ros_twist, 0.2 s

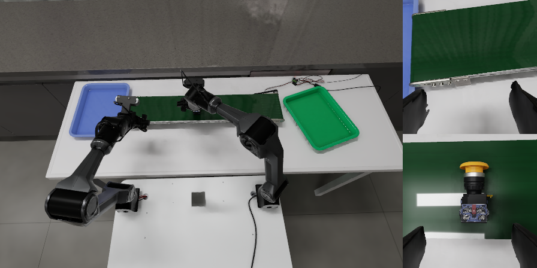R 357 4 145, 39 4 -92, 1 -100 -4, 75. L 284 242 182, 61 -4 -79, -11 -99 -4, 69. Camera -189 -20 946, 46 0 -89, -3 -100 -1

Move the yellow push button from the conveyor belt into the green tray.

right_twist: {linear: {x: -0.003, y: 0.011, z: -0.015}, angular: {x: -0.01, y: 0.02, z: 0.00}}
right_gripper: {position: 0.074}
left_twist: {linear: {x: 0.000, y: -0.002, z: 0.001}, angular: {x: 0.00, y: 0.00, z: 0.00}}
left_gripper: {position: 0.070}
